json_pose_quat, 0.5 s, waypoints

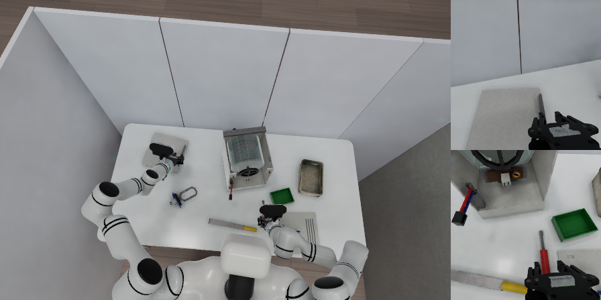R 269 -140 61, 41 5 -91, 12 -99 -1, 38. L 513 286 93, 63 -11 -77, -17 -99 0, 26. Camera 34 44 1269, 41 2 -91, 9 -100 2
{"right": {"position": [0.269, -0.140, 0.061], "rotation": [0.016, -0.976, -0.058, -0.210], "gripper": 0.038}, "left": {"position": [0.513, 0.286, 0.093], "rotation": [0.028, 0.936, -0.079, 0.341], "gripper": 0.026}}

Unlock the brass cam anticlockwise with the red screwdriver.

{"right": {"position": [0.268, -0.144, 0.052], "rotation": [0.015, -0.976, -0.056, -0.208], "gripper": 0.036}, "left": {"rotation": [0.027, 0.936, -0.079, 0.343]}}
